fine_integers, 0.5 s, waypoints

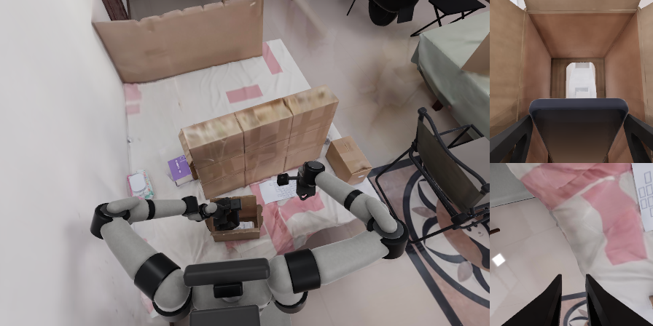R 334 -291 241, -18 3 -98, 96 -22 -18, 21. L 311 -6 140, 0 -59 -81, -100 -1 0, 78. Camera -116 -43 1228, 54 -3 -84, -9 -100 -2
33359,-29076,24071,-23441,-18739,1782,2059,31106,-562,14011,18643,-18549,6098,7796

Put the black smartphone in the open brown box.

33318,-29094,24074,-23446,-18737,1782,2038,31087,-914,15932,18880,-18792,5743,9000
